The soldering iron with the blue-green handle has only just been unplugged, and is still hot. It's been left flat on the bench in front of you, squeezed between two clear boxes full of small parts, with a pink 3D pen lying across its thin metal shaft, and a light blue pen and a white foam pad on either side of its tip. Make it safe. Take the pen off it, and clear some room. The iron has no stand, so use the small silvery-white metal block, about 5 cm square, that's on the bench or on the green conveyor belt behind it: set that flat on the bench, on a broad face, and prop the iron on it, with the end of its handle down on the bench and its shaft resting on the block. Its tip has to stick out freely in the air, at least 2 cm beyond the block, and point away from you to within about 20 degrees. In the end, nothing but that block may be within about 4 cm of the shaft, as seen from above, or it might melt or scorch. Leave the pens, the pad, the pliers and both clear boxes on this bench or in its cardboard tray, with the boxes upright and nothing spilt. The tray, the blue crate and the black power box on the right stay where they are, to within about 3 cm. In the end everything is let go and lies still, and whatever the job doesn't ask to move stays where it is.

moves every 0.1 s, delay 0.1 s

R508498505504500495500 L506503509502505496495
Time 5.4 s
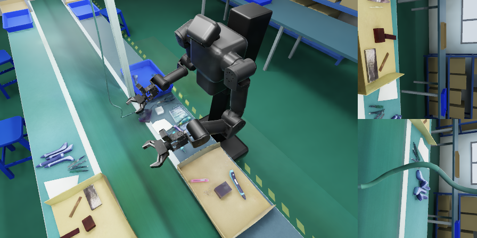C551 R419752472428529436434500575107e525714559 L461719363413526458456499590107e582717426

R516496511508501491500 L513506519504509491495
R527489518513502486500e501489529 L523509530505514485486
R536489523517502480500e495490527 L529511539506519481489e525487465
R542485521518500479492 L532510541504521479483e522483457
R542485521518501479492 L533511541502522478488
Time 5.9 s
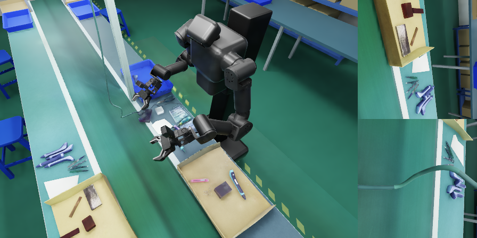C551 R431752480439560448436501577106e525712565 L470725378415550483479497598092e588714418

R541486520518502478485 L531510544501522478483
R538483521515503480490 L531510544499522478488
R524489510510501487494 L516504526498514487492
R534495522517501481488e442490523 L516505525496514487488
R548494530522501473489e402454567 L526511537496519481490
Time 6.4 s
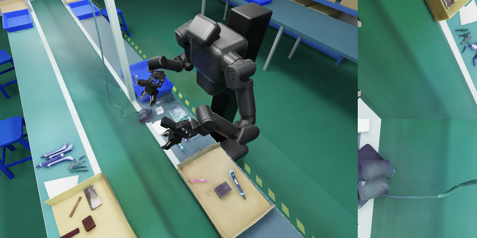C551 R449749486459585466438501578089e513712561 L485731398439579511513497599070e588702397

R558492537527502467482e367416585 L531511544493523479483
R569497553535504460488e356397576 L537513542490524476488e468432438
R567508568540506459488e374398557 L542515545487527474483e451431448
R556517581543509463494e400408537 L546516545484528473488e436435463
R532518575537509475500e435429523 L544516540482527475484e427448481
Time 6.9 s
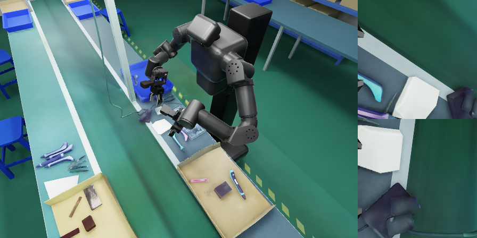C551 R467743483486595474435511575068e485698575 L497736419468593518544498590048e577685381

R509511550523506490500e466456511 L542515539481526477489e420457497
R498503515507501499500 L532512530483522483489e431464505
L522510519487516488494e446470509
L510505506493507495500
Re495492501 L502502500497502499500
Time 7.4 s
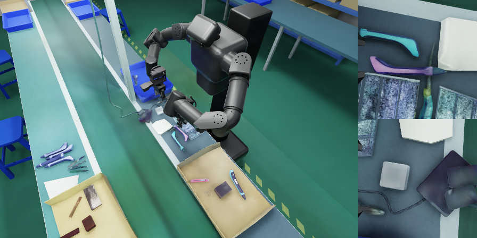C551 R472747499500600500440500580067e470681580 L512742435500600502571499571031e549668379

Re495492501
hold
hold
hold
hold
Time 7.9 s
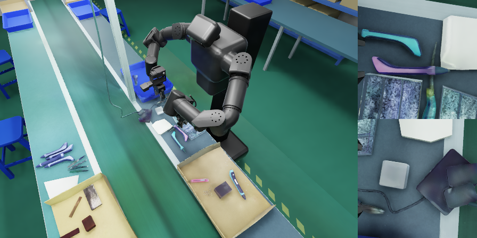C551 R472747499500600501440500580067e469680580 L512742435500600500571500570031e548667379

hold
hold
hold
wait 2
L498508505
L496516510
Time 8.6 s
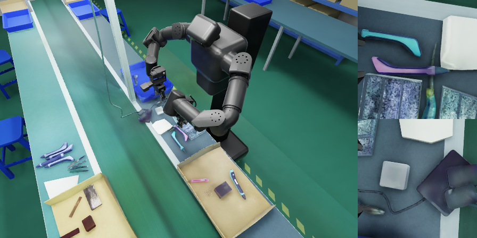C551 R472747499500600500440500580067e469680580 L511743435499600499571501570031e546668380

L495530519
L494540524e482513517
L495543527e480511519
L494540521
L496531517500499499495
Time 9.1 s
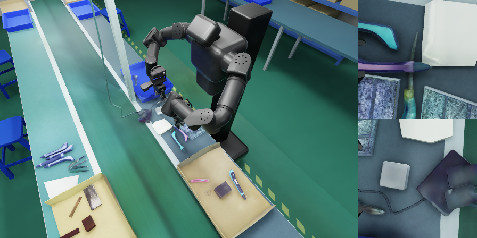C551 R472747499500600500440500580067e469680580 L507758445499600500571501570031e540673386

L500523515501499498495
L500512507e492499505
L502504503e494494501
hold
hold
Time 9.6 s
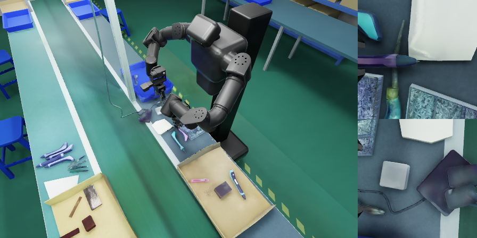C551 R472747499500600500440500580067e469680580 L506766449501600500571500571026e536677391

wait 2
L499510502
L497519503
L500521504
L502518502
L502516501
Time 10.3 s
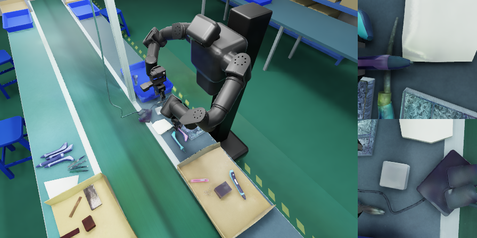C551 R472747499500600500440500580067e469680580 L504773450500600500571500571026e536679393

L502515501e498502504
L502509500499500500482e497499502
L501502499499500500482
L499489500500500500488
L499479500500500500489
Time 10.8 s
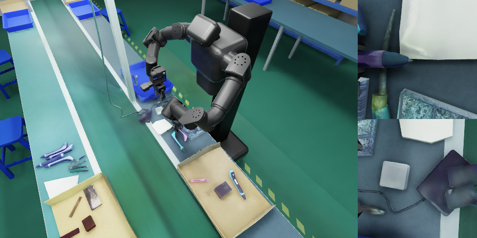C551 R472747499500600500440500580067e469680580 L506776450501600500571500571020e535679394

L498464494500500501489
L499454489500500501489
L497470491
L496489496
hold
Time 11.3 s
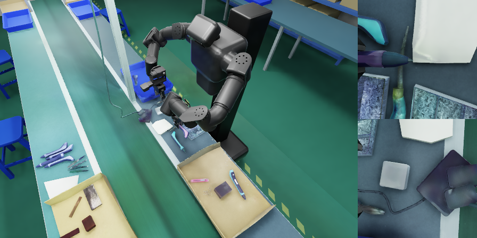C551 R472747499500600500440500580067e469680580 L506761448500600500571500571020e538672387

hold
L508497481500496500490
L517494463499491499490
L524493446499487499490
L527492440499485499490
L529493434499484499490
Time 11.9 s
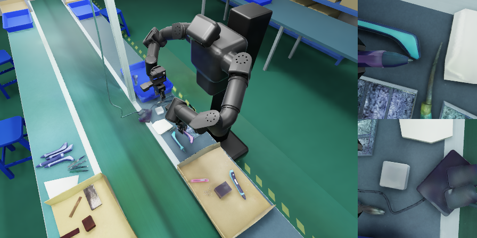C551 R472747499500600500440500580067e469680580 L514759432502600499561500579020e550669379

L528495435499485499490
L528497434499485499490
L528497434499484499490
L528498434498484499490
L528498434499484499490
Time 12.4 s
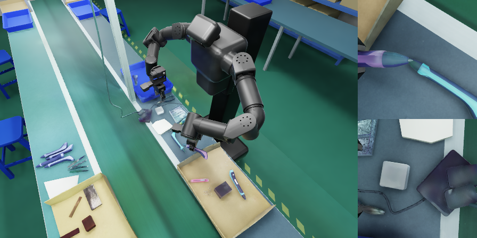C551 R472747499500600500440500580067e469680580 L529758399505600499537499593020e578661370

L524512443499486498490
L520524451499489499490
L514538477500494498490
L510544492500497498490
L504537503
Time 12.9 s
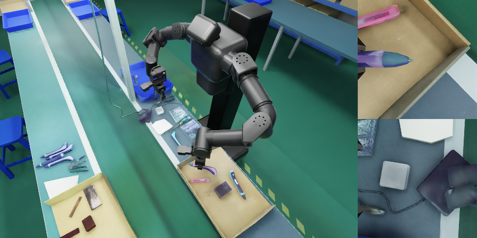C551 R472747499500600500440500580067e469680580 L537768376506600498520501598020e590659370

L505526501
L502513501500500499514
L503505501500500499513
L502502501500500500511
L502502501
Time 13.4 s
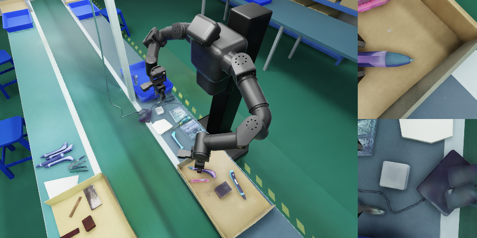C551 R472747499500600500440500580067e469680580 L538777377507600499520500598031e586663370

L502501501
L502501500
hold
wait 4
L500487500
L500474500
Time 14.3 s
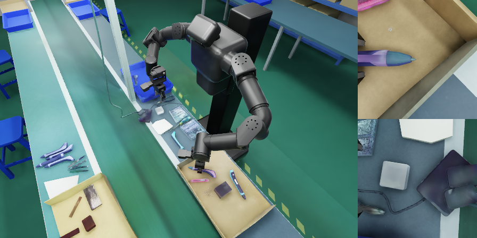C551 R472747499500600500440500580067e469680580 L539776377507600499520500598032e587663370

L492456503500502501500
L487445507500504502500
L471462526499513504500
L459484543499521504500
L456499557502525502500
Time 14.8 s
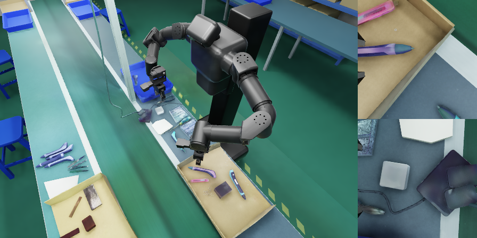C551 R472747499500600500440500580067e469680580 L533759384506600498531500595032e586658370

L457502555502524502500
L459506555501524502500
L461509556501524502500
L465512555502523502500
L467513552502522501500
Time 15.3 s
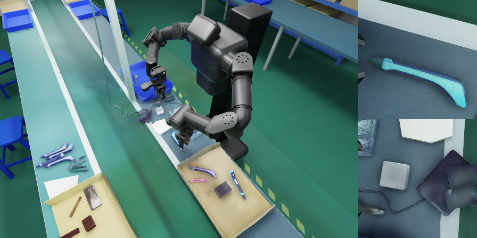C551 R472747499500600500440500580067e469680580 L512762412501600498568500574032e559664373

L475511539501517501500
L481507527500512501500
L490503512500506500500
L495500504
L498499498
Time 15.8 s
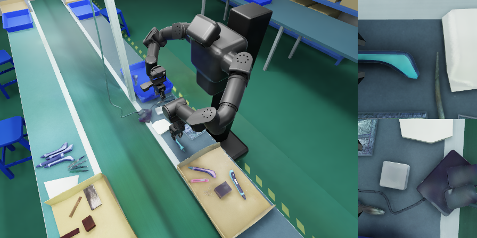C551 R472747499500600500440500580067e469680580 L503766427501600500582499557032e543666381

L498499499
L498499499
L498499499
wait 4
R499514498500503500500 L500508501
R497528496500506500500 L500516501
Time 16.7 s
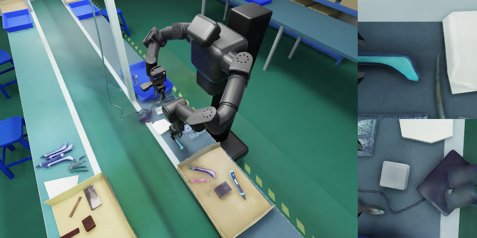C551 R471748498499600500441500581067e469681579 L502767426500600500582500557032e543667381

R497543494500508499500 L503523502
R496550493500510499500e504517488 L503525502
R498551495501509499500e504516487 L503522501
R497547496501507500500 L503518501
R500536497500504499500 L503510501500500500476
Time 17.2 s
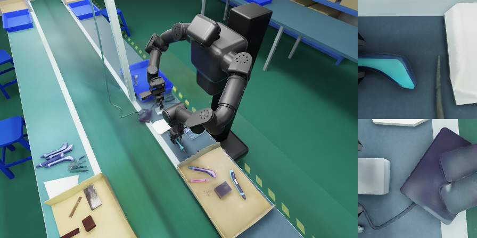C551 R469769495499600499453500588067e471687575 L502776426500600500582500557032e542670383

R502529501 L503504502500501500476
R501516501501500500473 L502490502500501500484
R502506501501500500473 L502479502500500499489
R501493500500500500481 L502461498500500500489
R501485501500500500488 L504449495500500501489
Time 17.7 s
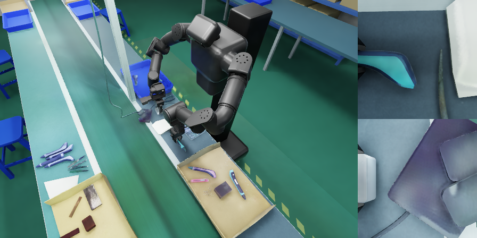C551 R469777495500600500455500589053e473691573 L504772427501600500583499556020e543669382

R502473495500500500488 L502465496
R505466489500500500488 L498487499
R503477489e492494497
R500492495e493495498 Le498494499
Le498495500
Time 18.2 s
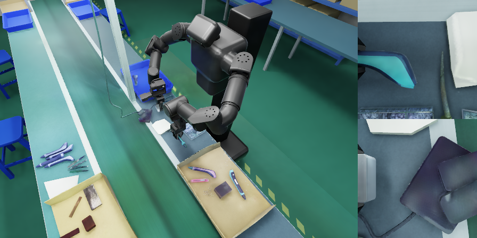C551 R470767492500600500455500589053e471689573 L505761426500600500583500556020e545663379

hold
hold
hold
hold
hold
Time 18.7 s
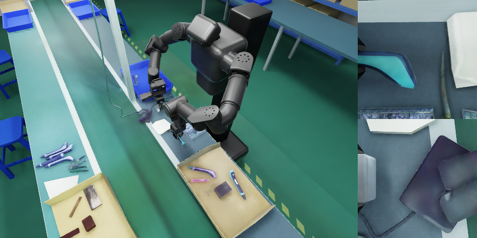C551 R470767492500600500455500589053e470689573 L505761426500600499583500556020e545662379

hold
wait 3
R505501480500498500490 L513496489
R511501460500496500490 L528492477
R518501439499494500490 L544490465500501500490
R518502432500493500490 L551490461
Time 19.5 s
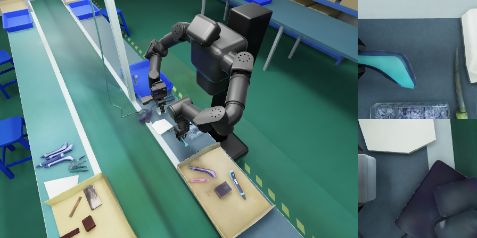C551 R474767479500600500451500587053e470694560 L514759418500600500583501555020e557657374

R520501427500492500490e492514428 L558494460
R519501427500493500490e491504427 L559497462500501499490
R517500428500493501490 L560499463
R518501428500493501490 L560499463500501499490
R515512443500494501490 L560500464
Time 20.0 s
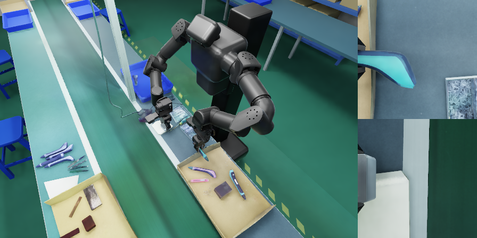C551 R485768443501600500441500581053e470699528 L542757397500600499585501552020e593650371

R511523458500496501490e505488450 L560501466e638545568
R504526482e500489471 L548516474e606546565
R497521495 L555530469499499498490e574530553
R497513501501500501514 L546543478499497496490e519507515
R500505501501499500512 L519544492500498498490
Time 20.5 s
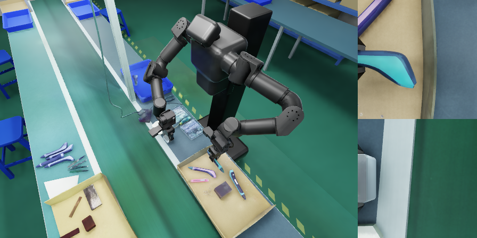C551 R488777432500600500438500579053e472697512 L560765386499600500585501552020e626657385

R502487499500499499510 L503531498
R501473500e485488503 L505520496
R511469516499501500489e482492520 L503509497499502498514e480497490
R520473534500500502489 L503504502500501498513e503506502
R536488551500500500477 L502491501500499499510
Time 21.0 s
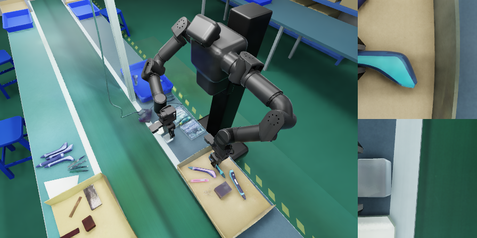C551 R490768436500600500439500579058e468695516 L562776385500600500586500552025e611652375

R543498555500501499483 L501480501
R544504559501501499475e501506543 L497464501
R543503556501501499483e500502538 L495454500501497502500
R531501543500500499484 L482456492500489503500
R525501532501500499491 L473463486499483502500e492496492
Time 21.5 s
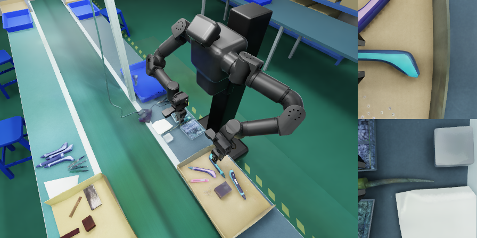C551 R508766462500600500441500581025e467698536 L562762385502600501584498555031e629657387

R512501515500501500495 L471473487499486502500e480494482
R506501506e491492496 L476481488498490501500
Re489491492 L488491494499494500500
R497499500 L494496498
hold
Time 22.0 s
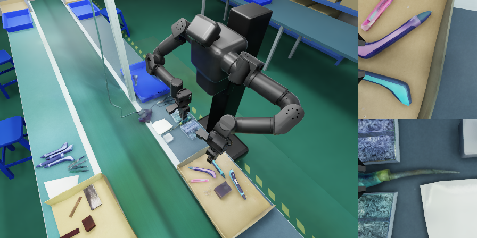C551 R512766468500600500442500581018e466697540 L553752380500600500571500570031e623655382

hold
hold
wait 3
R495508496500498500500
R491516492
R491517494501499500500
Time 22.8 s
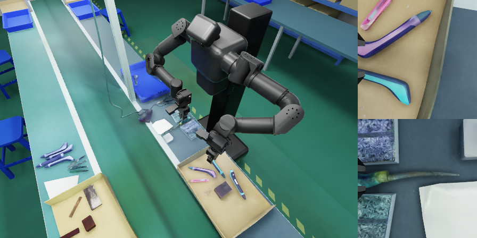C551 R512768467500600499440501580018e466697539 L553752380500600500571500570031e623655382

R495514497e493494489
R498512499e493493489
R497511499
R499507500500500501510
R500503500500500500510
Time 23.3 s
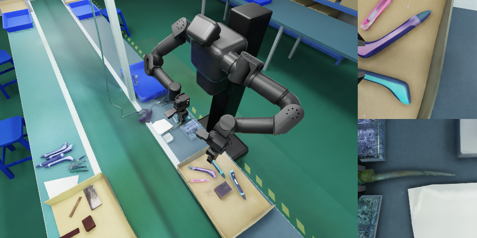C551 R510774466500600500440500580021e464695535 L553752380500600500571500570031e623655382

R503505502500500500521e496496495
R506508504500500500516e497496494
R509508503500499500526
R512507500500500500519
R510507496500500500528
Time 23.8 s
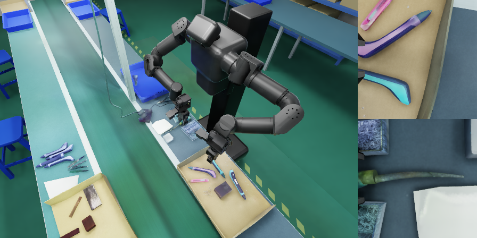C551 R513777467500600500439500580055e464695532 L553752380500600500571500570031e623655382

R509507494500500500519
R506507491500500500528e501499484
R507509492500500500519e501498482
R500502498500500501496
R497496506500500500487
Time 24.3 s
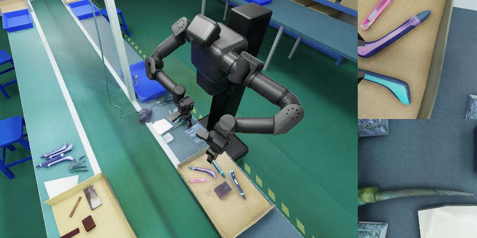C551 R516780464500600500439500579086e465696528 L553752380500600500571500570031e623655382

R494493509500500500473
R493494509500500500481
R494497509500498500467e490489502
R494500510500496500475e489488501
R494501506500497500476
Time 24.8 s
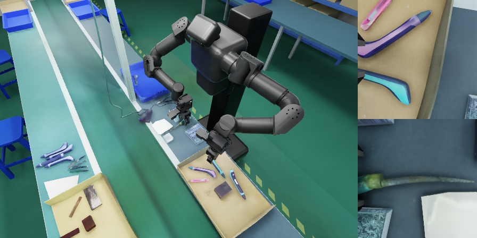C551 R514778468500600500438500578046e462693530 L553752380500600500571500570031e623655382

R497502503500498500488
R500502500500499500476
R500502500500500500480
R499501500500500500486
R499501500500500500486
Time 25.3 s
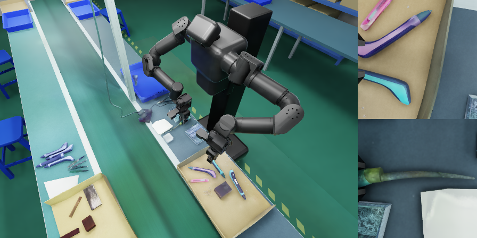C551 R513778469500600500436500577026e461691530 L553752380500600500571500570031e623655382

R499501500500500500486
R499493500
R499486500
R496475496e489486496
R492468492e486481494
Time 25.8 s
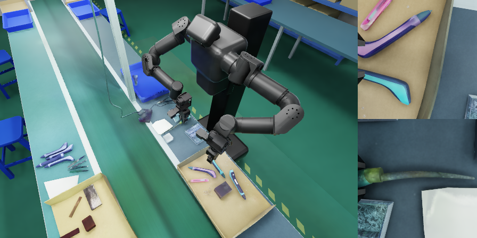C551 R513775470501600500436500577026e460690530 L553752380500600500571500570031e623655382

R492478493
R496492497
hold
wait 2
R493499484497501504490
R486499467494501507490
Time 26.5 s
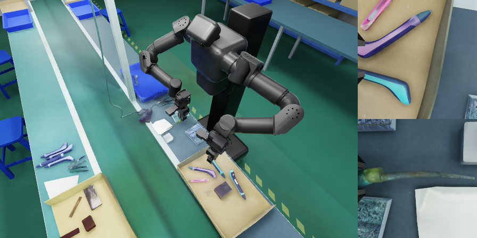C551 R510768466499600499436500577026e457686526 L553752380500600500571500570031e623655382

R482499453492501510490
R479500449492502511490
R484509460494502508490
R488518472495501506490e508502479
R495520488498501503490e507503488
